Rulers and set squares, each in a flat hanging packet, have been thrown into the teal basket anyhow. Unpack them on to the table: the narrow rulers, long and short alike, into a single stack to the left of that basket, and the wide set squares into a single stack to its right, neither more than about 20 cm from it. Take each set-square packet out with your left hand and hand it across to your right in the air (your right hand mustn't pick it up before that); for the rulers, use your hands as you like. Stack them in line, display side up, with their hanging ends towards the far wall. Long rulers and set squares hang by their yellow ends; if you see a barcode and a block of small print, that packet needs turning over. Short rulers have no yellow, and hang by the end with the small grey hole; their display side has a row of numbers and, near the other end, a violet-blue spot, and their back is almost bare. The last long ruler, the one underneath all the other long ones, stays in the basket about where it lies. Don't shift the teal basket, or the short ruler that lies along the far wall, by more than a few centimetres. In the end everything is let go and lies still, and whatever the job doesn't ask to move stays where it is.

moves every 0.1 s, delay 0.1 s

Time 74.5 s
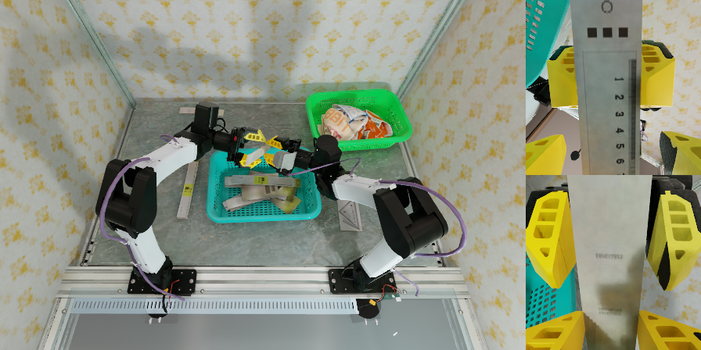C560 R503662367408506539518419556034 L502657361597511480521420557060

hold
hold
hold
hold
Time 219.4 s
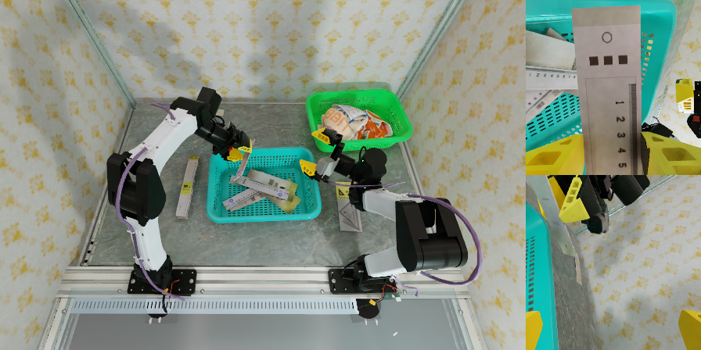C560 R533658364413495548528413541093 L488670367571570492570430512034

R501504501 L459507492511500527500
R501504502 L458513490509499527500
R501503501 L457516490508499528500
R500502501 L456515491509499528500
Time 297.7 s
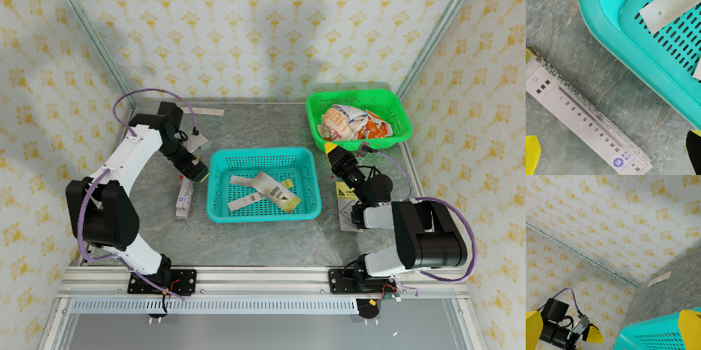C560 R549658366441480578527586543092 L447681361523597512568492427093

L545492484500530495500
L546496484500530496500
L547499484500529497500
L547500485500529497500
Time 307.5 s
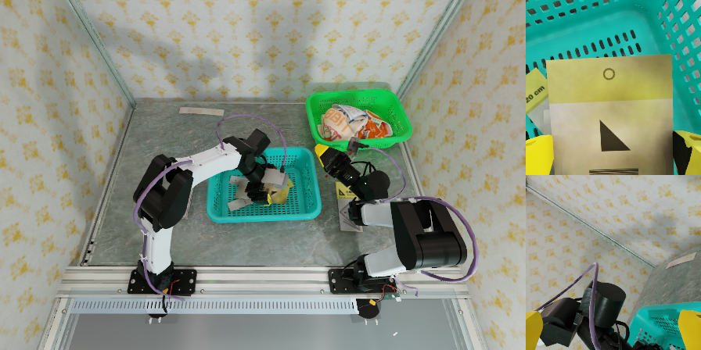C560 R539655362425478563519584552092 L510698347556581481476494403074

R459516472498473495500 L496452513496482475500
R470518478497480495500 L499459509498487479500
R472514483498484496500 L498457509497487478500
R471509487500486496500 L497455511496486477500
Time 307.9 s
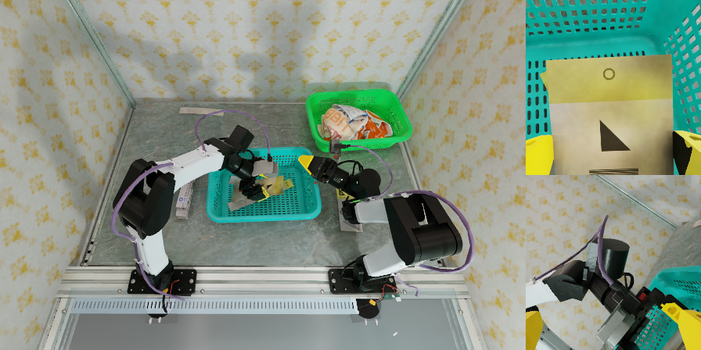C560 R527658355412482543509584553092 L506692350569571487493488401074

R478508493500490497500 L493452511494484475500
R487508499500494497500 L493448513493484474500
R495508503500498497500 L496446513493486473500
R496507504 L498446513492488473500
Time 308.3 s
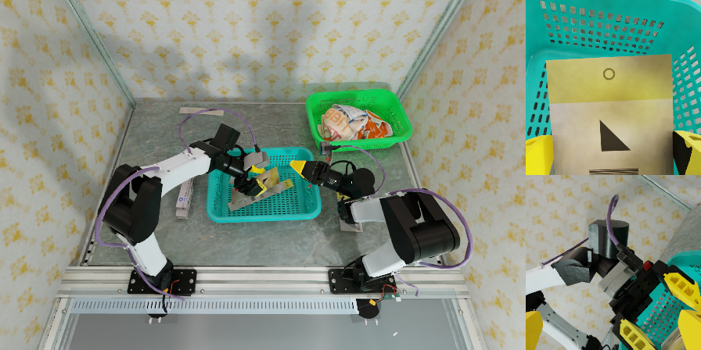C560 R522658351408483535505584554092 L503685352580559493509477403074

R496506504 L500447511491489473500
R496506505 L500447510491490473500
R497506504 L503447510491492473500
R497506502 L504446510491493472500
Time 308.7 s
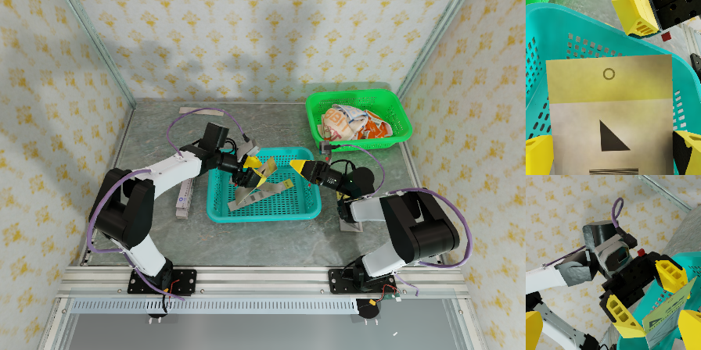C560 R522658352407484534506583555092 L502678356590543498518459411074

R498504501 L506447510491493472500
L506448509491493473500
L507449508491493473500
L508451508492493474500
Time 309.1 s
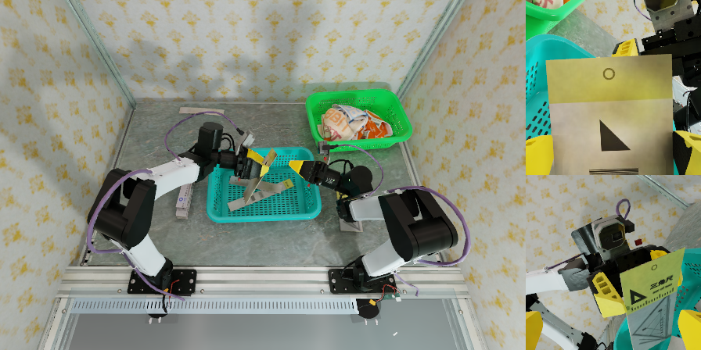C560 R521660352407485534507584554092 L504671359597525503518439423074

L509456507491493474500
L508462507491493476500
L506468503496494481500
L505467501498494482500
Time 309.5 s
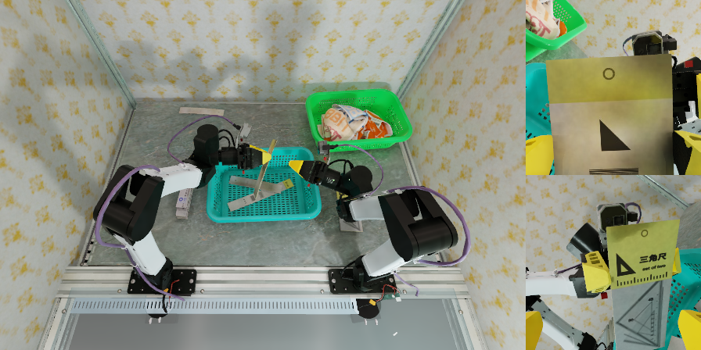C560 R521660352407485534507584555092 L507665363599508509512424436074

L503467501499494483500
L502470502499494483500
L501475501500495485500
L499475500500495485500
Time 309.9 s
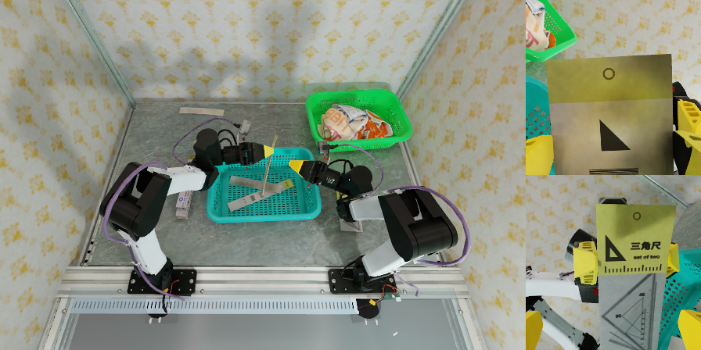C560 R521660352407485534507584555092 L509660364599498512505417444074

L497474499500495485500
L496474498501495486500
L496477497504496489500
L496480496506497491500
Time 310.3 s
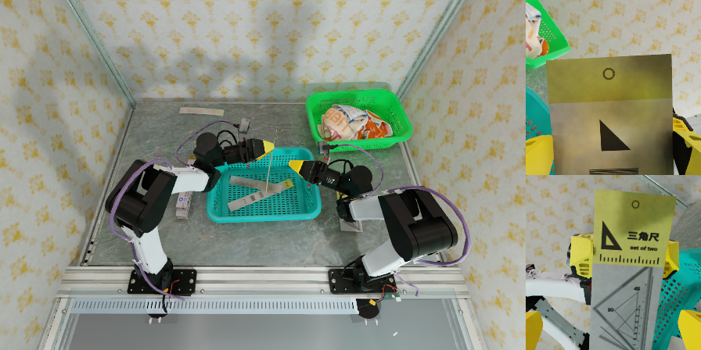C560 R521660352407485534507584555092 L509658366598491516500413451074

L496483495507497493500
L496485495508497494500
L497485494508497495500
L497485495508498495500
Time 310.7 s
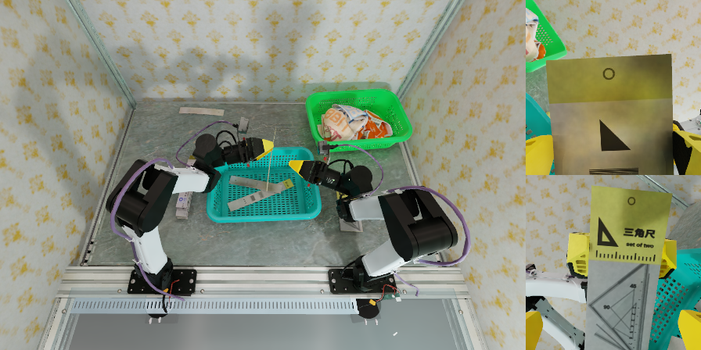C560 R521660352407485534507584555092 L509657366598488517498413451074

L497484496508499495500
L497484497507499496500
L498488497506500497500
L499492498503500498500
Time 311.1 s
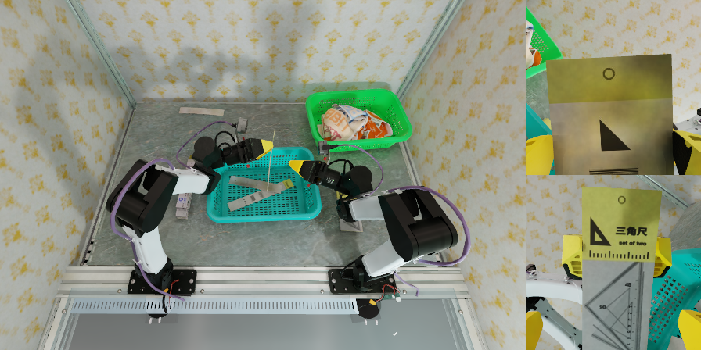C560 R521660352407485534507584555092 L509655365597485518496415448074

L499494498
L499496499
L499498499
L500498499
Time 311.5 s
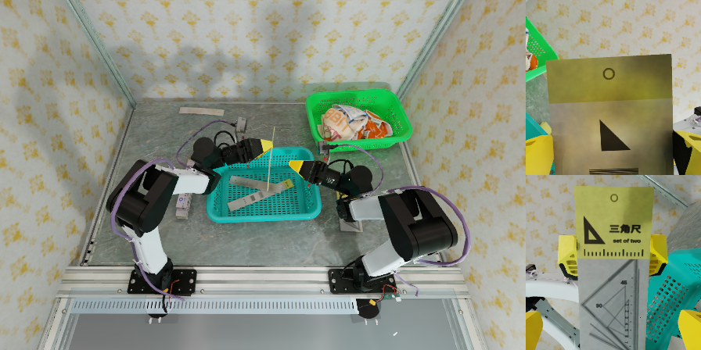C560 R521660352407485534507584555092 L508654365597483518495416446074

L500498499
L500498499
L500498499
hold
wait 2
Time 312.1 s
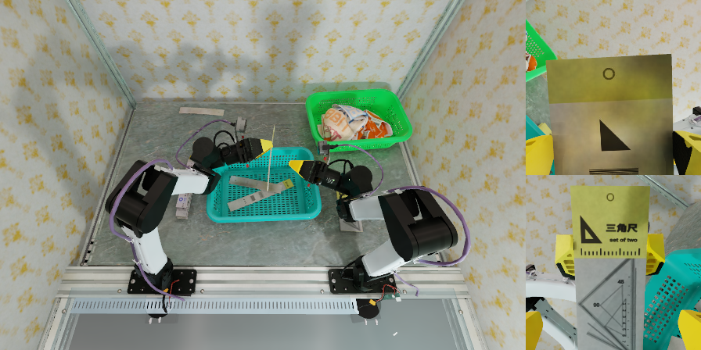C560 R521660352407485534507584555092 L508653365597482517495417445074

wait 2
R488498503
R479497506499499500500
R473497509
R483502511497502500500
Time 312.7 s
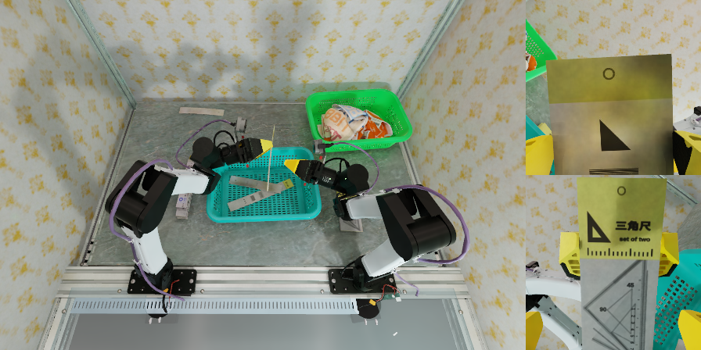C560 R516658352406484530504583556092 L508653365597482517495417445074

R488505512497504499500
R490506512497505499500
R488504511498504499500
R489504511498504498500
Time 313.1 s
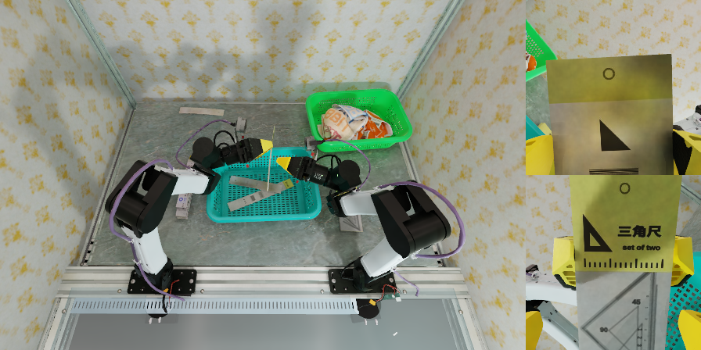C560 R511657353406483529502583555092 L508653365597482517495417445074

R494506510498504498500
R495506509498504498500
R494506509498504498500
R492505509499504498500
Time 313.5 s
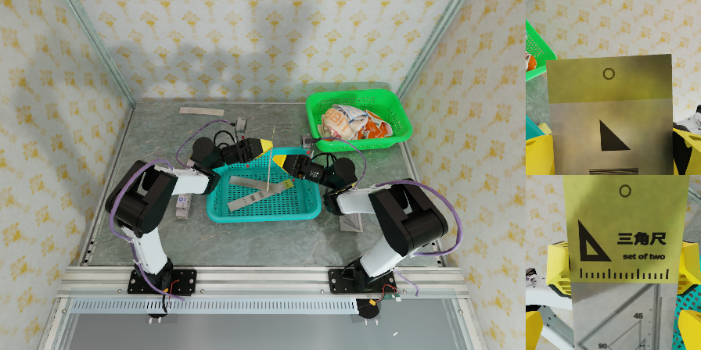C560 R509657354406484529502584555092 L508653365597483517495416445074

R494505508499504498500
R496506508499504498500
R496506507499503498500
R497505507499503498500
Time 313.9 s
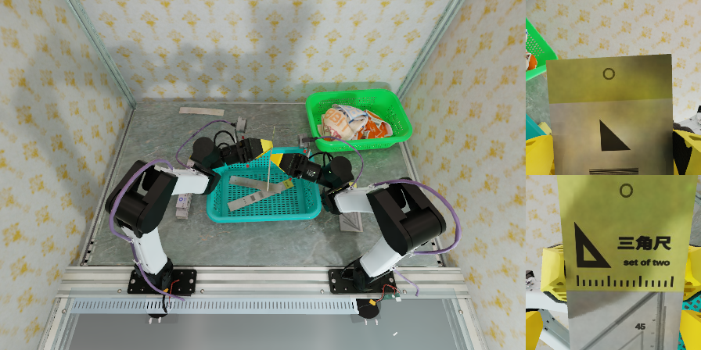C560 R507656355406484530503584554092 L508653365597483517495416446074

R498505506499503498500
R500505505499503498500
R500506505499503498500
R500505505500503498500
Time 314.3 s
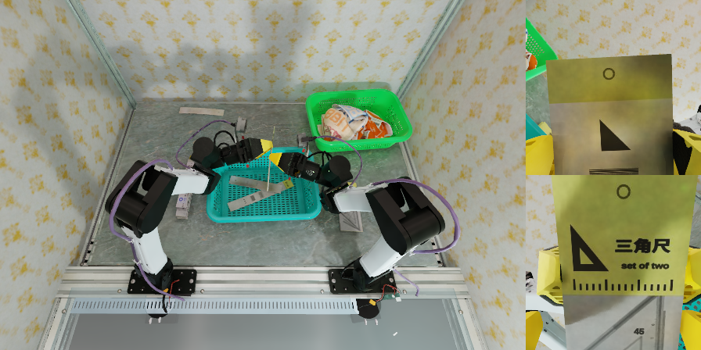C560 R506657356406484530503584554092 L508653365597483517495416446074

R500505505500503498500
R500504504500503498500
R500503503
hold
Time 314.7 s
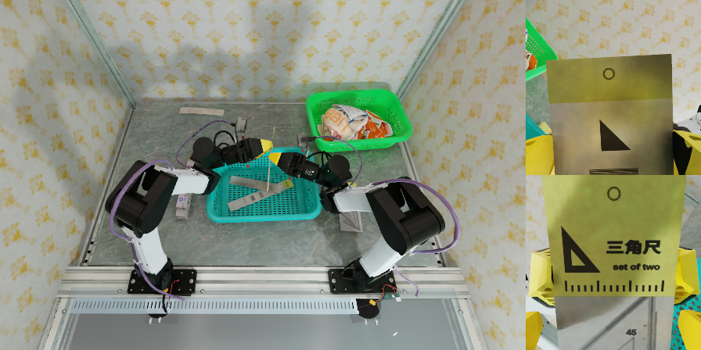C560 R506658357406485532505584553092 L508653365597483517495416446074

hold
hold
R500498499
R500498498
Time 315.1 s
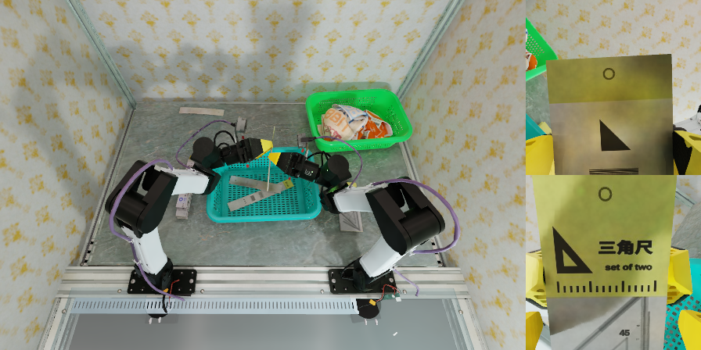C560 R506658357407486533506584553092 L508653365597483517495416446074

R500498499
R500498499
R500498499
R500498499
R500498499
R500498499500499501476
R500498499500499501476
R500498499500499501487
R500499499500500500495
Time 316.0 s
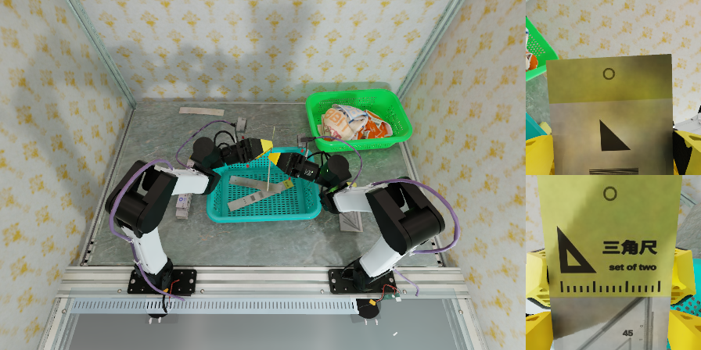C560 R506658357407486533506584554074 L508654365597483518495416446074

R500499499500500501495
hold
R500499500500500500506
R501499499
L500499500501500500519
L500499500501500500519
L500499500501500500513
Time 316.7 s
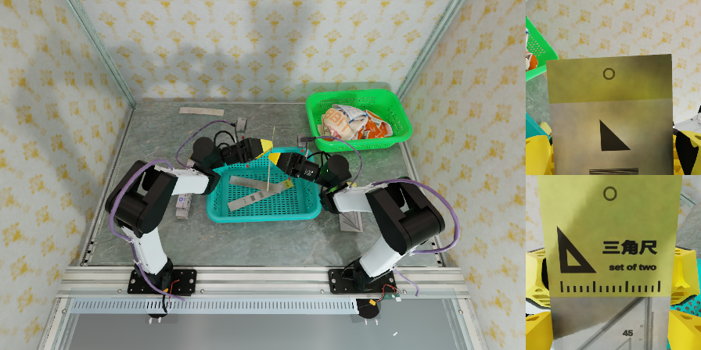C560 R506658357407486533506584554074 L508654365597483518495416446085

hold
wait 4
R505500499499500498500 L494501499
R510501499497501495500 L489501498
R515505498494503488500 L478504496
